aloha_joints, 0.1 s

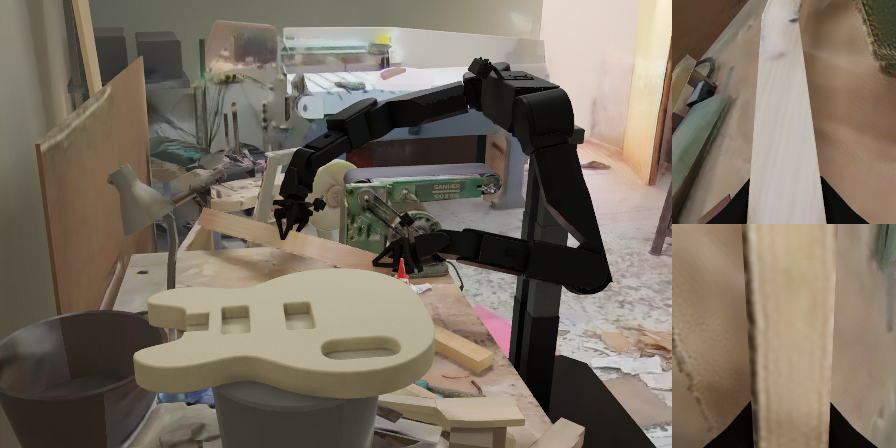R joints -72 15 91 -52 10 41 -18, 593 -19 109, 23 57 -79, 65 52 56, 28. L joints -10 -29 -9 115 -8 -21 -24, 377 196 113, 85 -34 -40, -52 -63 -57, 31. Camera 650 1784 803, -10 -93 -34, -99 10 0
[-0.176, -0.502, -0.166, 2.003, -0.144, -0.361, -0.422, 0.31, -1.260, 0.259, 1.591, -0.907, 0.177, 0.719, -0.307, 0.28]

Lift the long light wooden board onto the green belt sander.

[-0.060, -0.629, -0.068, 2.037, 0.087, -0.469, -0.464, 0.00, -1.352, 0.306, 1.487, -1.054, 0.024, 0.848, -0.091, 0.00]
